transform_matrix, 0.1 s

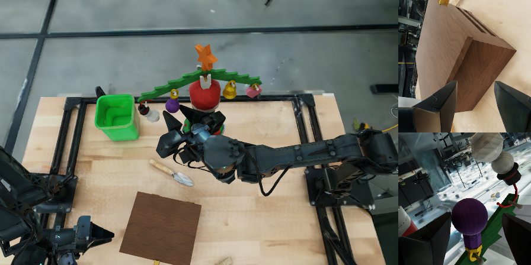R 135 38 332, 80 61 -3, -54 73 42, 46. L -141 241 101, 2 -88 -48, -29 46 -84, 32. Camera -149 -7 843, 40 -2 -91, -3 -100 1
right matrix: -0.277 -0.539 0.795 0.135 0.312 0.733 0.605 0.038 -0.909 0.416 -0.035 0.332; gripper: 0.046
left matrix: -0.956 -0.293 0.022 -0.141 -0.160 0.457 -0.875 0.241 0.246 -0.840 -0.484 0.101; gripper: 0.032

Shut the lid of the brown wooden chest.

right matrix: -0.277 -0.538 0.796 0.124 0.316 0.732 0.604 0.031 -0.908 0.418 -0.032 0.333; gripper: 0.050
left matrix: -0.956 -0.291 0.022 -0.141 -0.159 0.457 -0.875 0.241 0.245 -0.840 -0.484 0.101; gripper: 0.033
